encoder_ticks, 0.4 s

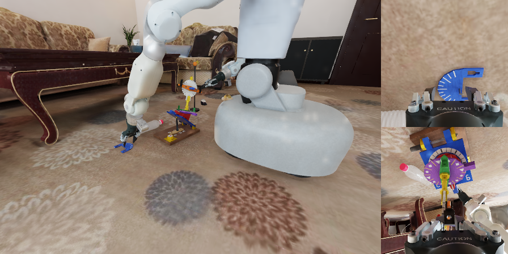R joints -49 24 -30 98 -131 -17 23, 371 -118 282, 44 82 -36, -85 51 14, 19. L joints 5 -57 90 -40 73 -5 -2, 583 350 21, 49 -8 -87, 16 99 0, 57. Camera -126 840 474, 47 -78 -41, -86 -52 0
1487,2325,1711,3164,560,1859,2304,19,2104,1397,3075,1591,2878,1996,2021,57

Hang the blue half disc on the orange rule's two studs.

1487,2325,1711,3164,560,1859,2304,0,2118,1376,3071,1631,2874,1995,2005,58
